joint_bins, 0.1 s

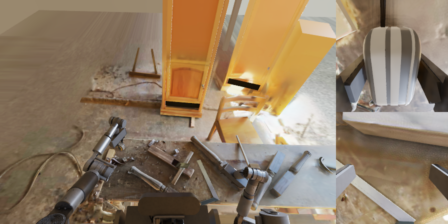R joints 114 -81 -71 -119 10 128 29, 386 -411 91, 31 2 -95, -64 -74 -22, 80. L joints -144 -93 117 -42 -20 93 -80, 660 360 40, 0 0 -100, 87 -49 0, 40. Camera -81 17 1211, 69 -2 -73, 0 -100 3

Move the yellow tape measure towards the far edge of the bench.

128 128 128 128 128 128 128 255 128 128 128 128 128 128 128 179
